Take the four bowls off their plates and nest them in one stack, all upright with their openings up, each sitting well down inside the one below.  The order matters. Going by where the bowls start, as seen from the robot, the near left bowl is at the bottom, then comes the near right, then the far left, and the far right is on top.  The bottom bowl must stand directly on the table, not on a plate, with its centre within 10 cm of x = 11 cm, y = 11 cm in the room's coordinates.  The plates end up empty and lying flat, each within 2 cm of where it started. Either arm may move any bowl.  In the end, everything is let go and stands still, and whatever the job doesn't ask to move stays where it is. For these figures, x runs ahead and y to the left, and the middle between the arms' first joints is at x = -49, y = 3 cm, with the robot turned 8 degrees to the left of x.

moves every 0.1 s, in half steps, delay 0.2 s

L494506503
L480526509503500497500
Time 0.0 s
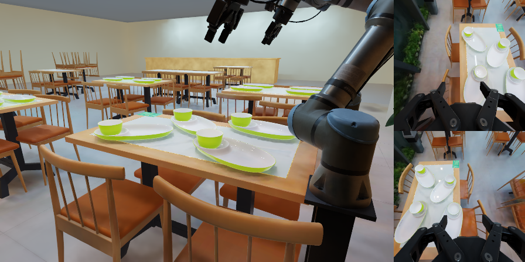C518 R582493565457587524548500588088 L510497430460588524548498588087

L459556519503500494500
L443588534505502491500
L435614551505502489500
L438638568507502487500
L451658583505500486500
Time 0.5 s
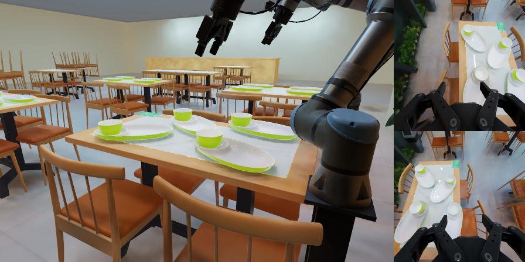C518 R582493565457587524548500588088 L500511435464589527548493587087

L470674595505502486500
L491678602505502486500
L514674602503502486500
L533662595501500487500
L546646582501500487500
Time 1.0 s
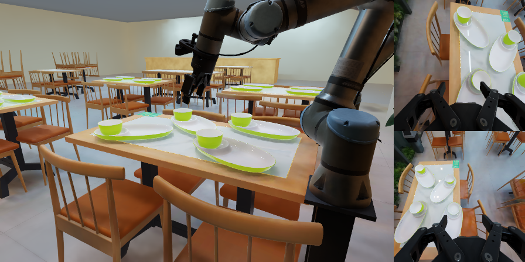C518 R582493565457587524548500588088 L494550456475592531548484586087

L550622567501500490500
L542590549500500492500
L529554530
L513524512
L503506503
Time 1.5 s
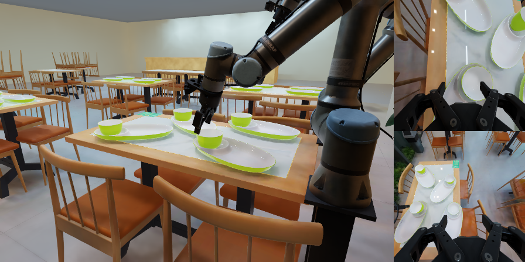C518 R582493565457587524548500588088 L504575471482593531546480586087

hold
hold
hold
L500506500500500500460
L500510500500500500460
L500510500500500500460
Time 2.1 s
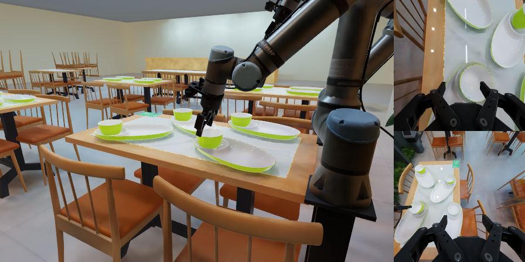C518 R582493565457587524548500588088 L504576471482593531546480586087

L503510500500500500460
L503510500500500500476
L503510500500500500483
L500510500
L500510500
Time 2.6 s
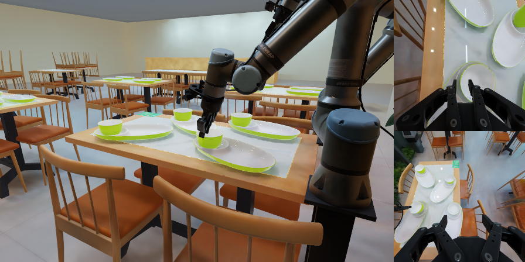C518 R582493565457587524548500588088 L505579471482593531546480586030

L500510500
L500508500
L501506499
L501506499
L500506500
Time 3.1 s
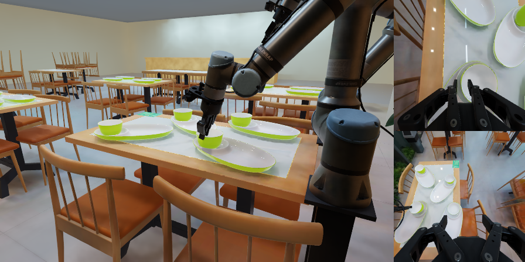C518 R582493565457587524548500588088 L505581471482593531546480586030

L500506500
L500506500
L500506500
L500506500
L501506501
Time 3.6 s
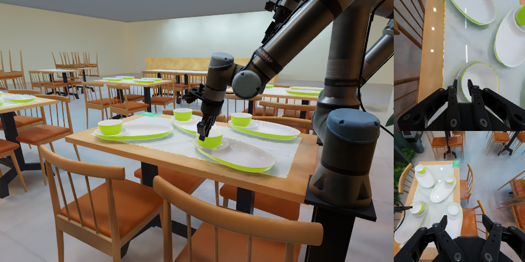C518 R582493565457587524548500588088 L504582471482593531546480586030

L503506500
L500506500
L500506500
L500506500
hold
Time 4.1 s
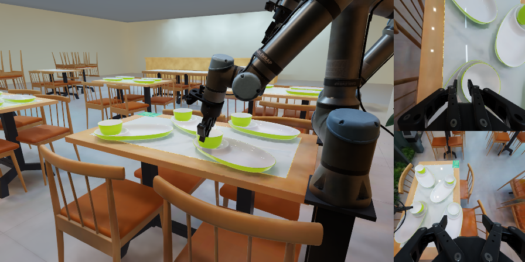C518 R582493565457587524548500588088 L505583471482593531546480586030

hold
hold
hold
L500500500500500500470
L500498500500500500470
L500498500500500500470
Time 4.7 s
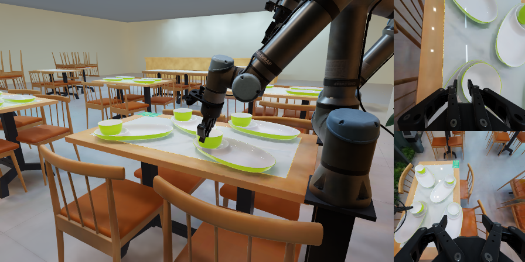C518 R582493565457587524548500588088 L505583471482593531546480586030

L500498500500500500486
hold
L500496500
L500484500
L500474500
L497466500
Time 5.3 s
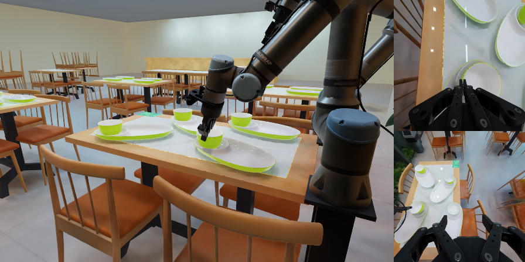C518 R582493565457587524548500588088 L505583471482593531546480586004

L497466500
L497472500
L500474500
L500472500
L499466501
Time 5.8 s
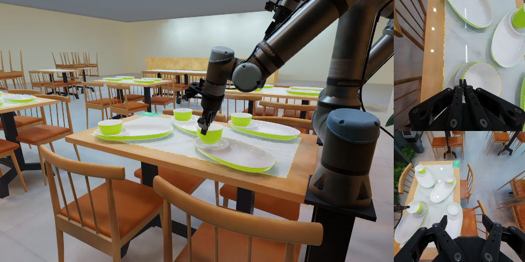C518 R582493565457587524548500588088 L505576471482593531546480586004

L497466500
L499474499
L500486500
L500496500
hold
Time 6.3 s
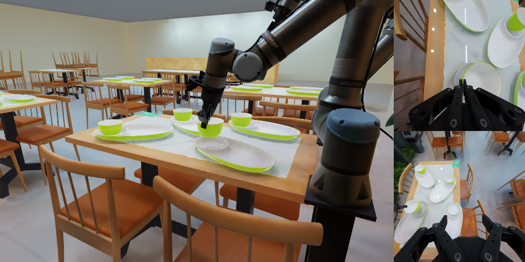C518 R582493565457587524548500588088 L505570471482593531546480586004

hold
R493508502
R472528503499496499500
R445562508494492497500
R422596512491486495500
R413628516490484496500
R410654519490480496500
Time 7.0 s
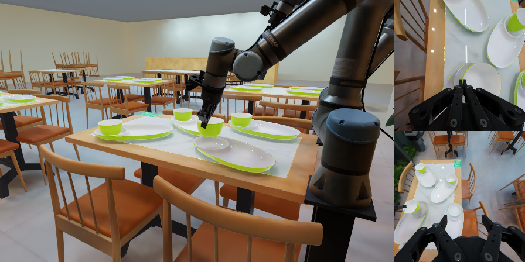C518 R573502566457588519544502590088 L505570471482593531546480586004

R420674523489480497500
R435684521486478497500
R457686519486478500500
R476682513487478502500
R495668509489480503500
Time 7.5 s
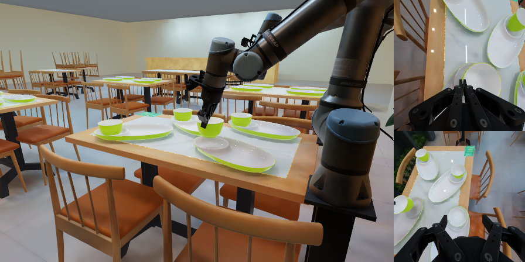C518 R556541570456590503529511595088 L505570471482593531546480586004

R509646503490484504500
R517620500490486504500
R517588497493490504500
R511554497494494503500
R507522498
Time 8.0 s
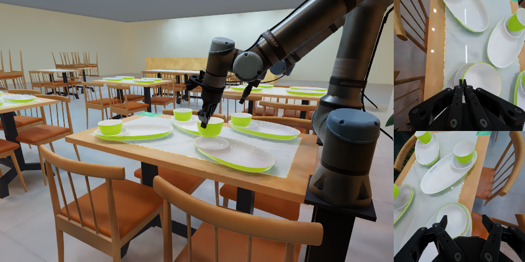C518 R557573571454588490516519597088 L505570471482593531546480586004

R503506500
hold
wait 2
L482498513
L440500542
L393510583
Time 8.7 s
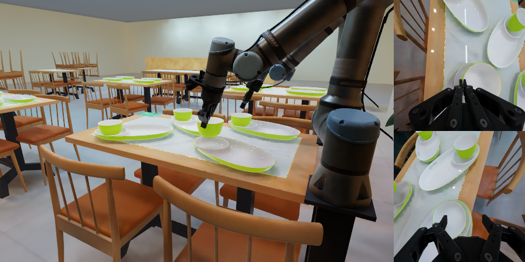C518 R558576571453588489515520597088 L504570472482593531546480586004

L368528615
L378542619501500499496
L417540587
L464524540
L493508510
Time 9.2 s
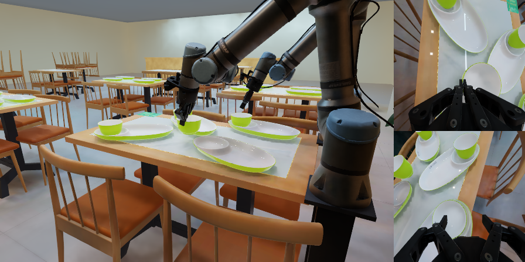C518 R558576571453588489515520597088 L479575494482593532546480586004

hold
hold
hold
R501506501500500500460 L501510499
R501510501500500500460 L501516499
R501510501500500500460 L499514499
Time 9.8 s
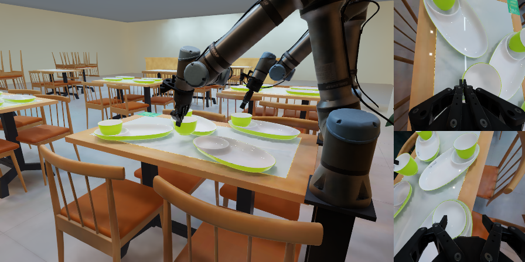C518 R558576571453588489515520597086 L478576495482593532546480586004

R500508500500500500461 L499514499
R500510500500500500476 L499514499
R500510500500500500488 L499514499
R500508500 L501514499
R500508500 L501514499
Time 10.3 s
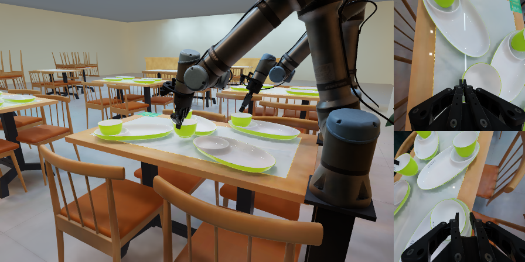C518 R558579571454588489515520597031 L478579495482593532546480586004

R500508500 L500514497
R500508500 L499512499
R500506500 L499510499
R500506500 L500510500
R500504500 L501508499
